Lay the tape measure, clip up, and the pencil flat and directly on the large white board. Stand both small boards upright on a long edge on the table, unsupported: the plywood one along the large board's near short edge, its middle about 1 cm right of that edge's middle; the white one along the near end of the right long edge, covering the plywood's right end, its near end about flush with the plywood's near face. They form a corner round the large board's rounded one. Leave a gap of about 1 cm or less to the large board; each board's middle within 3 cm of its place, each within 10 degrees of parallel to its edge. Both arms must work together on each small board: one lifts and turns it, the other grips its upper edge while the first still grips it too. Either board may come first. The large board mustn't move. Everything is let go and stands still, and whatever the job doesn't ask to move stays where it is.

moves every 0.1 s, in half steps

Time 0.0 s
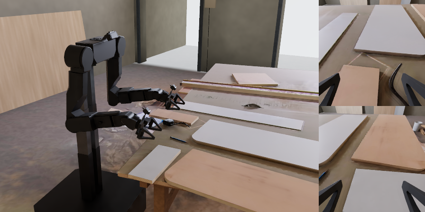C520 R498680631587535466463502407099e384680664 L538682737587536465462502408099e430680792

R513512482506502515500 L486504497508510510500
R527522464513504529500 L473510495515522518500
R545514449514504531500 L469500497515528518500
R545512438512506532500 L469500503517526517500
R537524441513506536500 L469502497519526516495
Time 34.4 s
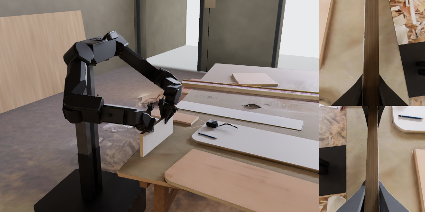C520 R490675631534570562587501451018e404624595 L506677658473583451413500549018e508634756

L502500499500500500483
L502500499500500500483
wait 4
R500500500500500500537
R500500500500500500537
R498502501500500500533
R491514504499498503512 L497484493
R489516504 L497478493
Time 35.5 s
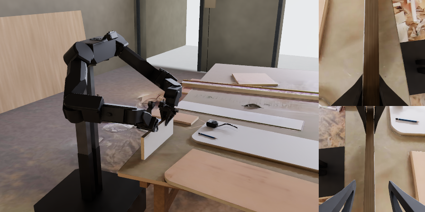C520 R491673630536569562587499451054e404624595 L506681659473585454412499548018e508634756

R491512504 L497480493
R491510505 L500482494
R493508505 L503490497
R492476497 L504494499
R492442490
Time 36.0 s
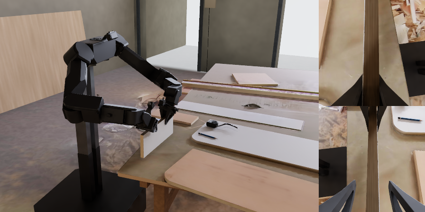C520 R490672632534569564587502452054e403623595 L506678659473584452412499548018e508634756

R494422483
R498432471494502496500
R480450463491494499500 L515498499500486500490
R459460460489484504500 L526498496500474500490
R466458449488490502500 L524500502498476501490
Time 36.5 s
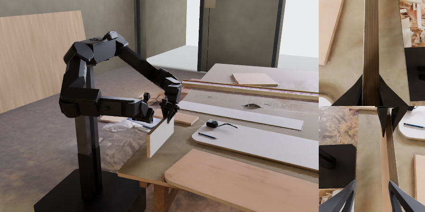C520 R484660628527572564592501460054e402615592 L510676656479583448408500538018e508634757

R489468455493500498500 L524510508503474501490
R498490471 L535514508504466500490
R501498480e499482496 L541510506502462499490
R501498485e499480496 L539506507500464500490
R500496478494504502500 L536508505500464500490
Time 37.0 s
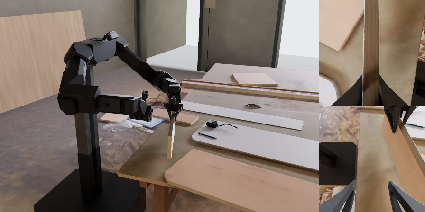C520 R483658625526573563592501461054e401610591 L519676656495583444400499507018e506639759

R499494481 L538508505502464499490
R503494490 L535508502502464499490
L533504498502464499490
L525502493500466500490
L523500487497466499490e478526476
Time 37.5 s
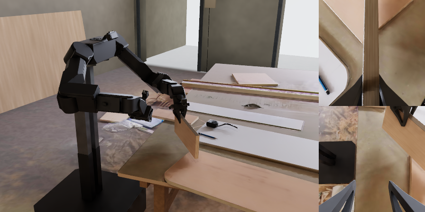C520 R483657624527573562592500460054e401609590 L532676657516583447404501472018e503642758

L523500487498466501490e477524472
L524504489499466503490
L529506491502464499490
L532510494503464501490
Re499486498 L532512494503464501490
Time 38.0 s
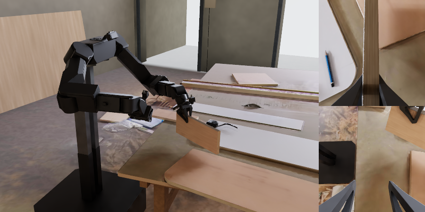C520 R483657624527573563591501460054e401609590 L541675656533583454419500442018e500645751

Re499484498 L534512494503464501490
L535512491502464499490
R500500504 L539510490503464497490
R498502507 L534516489504464499490
R498502507 L530522489504462499490
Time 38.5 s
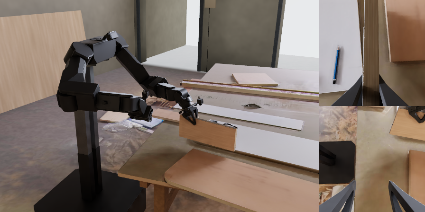C520 R483657623527574562591500459054e401607590 L550678655546582467443499418018e497643741

R500502504 L522530491504478499490
R499502503 L515532494504494499490e506480481
L514528503e512480493
L516514509511502494490
Re501486497 L518508513507500495490
